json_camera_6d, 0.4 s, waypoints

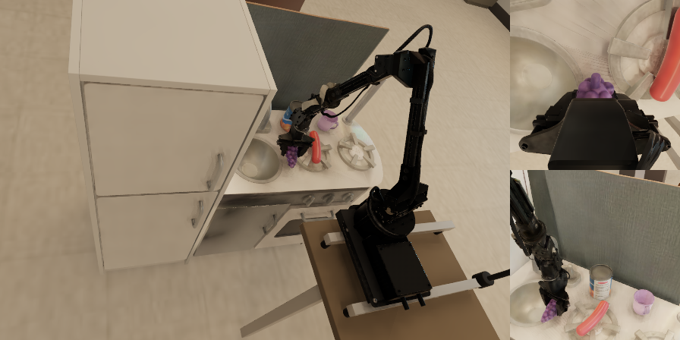R 101 -52 915, -19 60 78, 98 6 20, 38. Camera 700, 32 -54 -78
{"arm": {"position": [0.101, -0.052, 0.915], "rotation": [-0.077, -0.800, 0.595, 0.978, 0.056, 0.201], "gripper": 0.038}}

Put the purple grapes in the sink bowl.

{"arm": {"position": [0.107, -0.064, 0.899], "rotation": [-0.072, -0.797, 0.600, 0.977, 0.063, 0.201], "gripper": 0.000}}
